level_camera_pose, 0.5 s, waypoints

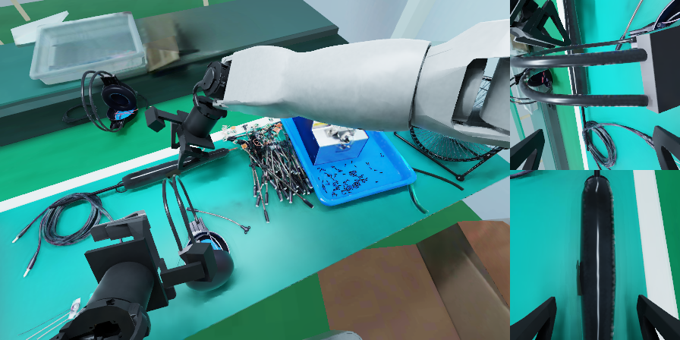R -184 443 336, -59 77 -24, -38 0 93, 64. L -171 365 110, -18 64 75, 16 77 -61, 89. Camera 504, 0 83 55, 100 1 0
R454611334441577476462500593064 L457591277482564575516577439089

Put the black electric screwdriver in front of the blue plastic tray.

R453620335440577477463500593062 L457591278482564575516577439089
